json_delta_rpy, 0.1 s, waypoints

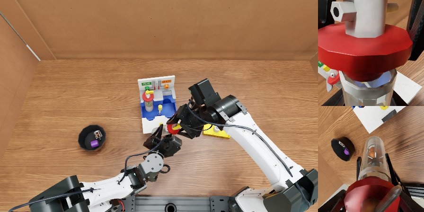R 251 -2 244, 4 60 -80, -50 -68 -54, 52. L 258 32 188, 94 -30 -15, -33 -77 -55, 38. Camera -18 47 923, 46 1 -89, 1 -100 -1

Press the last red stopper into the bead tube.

{"right": {"position": {"x": 0.1, "y": 0.3, "z": -5.9}, "rotation": {"roll": -0.5, "pitch": 0.7, "yaw": -0.5}, "grip": 0.42}, "left": {"position": {"x": -0.2, "y": 0.1, "z": 0.0}, "rotation": {"roll": 0.1, "pitch": 0.7, "yaw": -0.2}, "grip": 0.29}}
